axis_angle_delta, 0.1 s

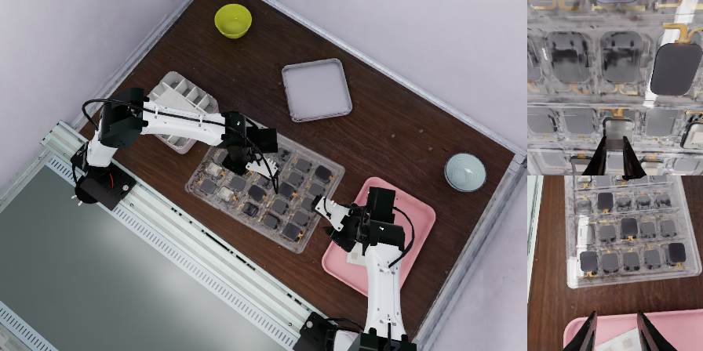R 232 -212 120, 0 50 -86, 100 2 1, 41. L 249 77 36, 4 -5 -100, -99 -10 -3, 16. Camera -17 -179 1175, 23 16 -96, 58 -81 0

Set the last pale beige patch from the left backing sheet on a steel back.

right gripper: 4.0
left position: -0.2 -0.1 0.2; rotation: 0.81 0.58 -0.03 1.3; gripper: 1.1
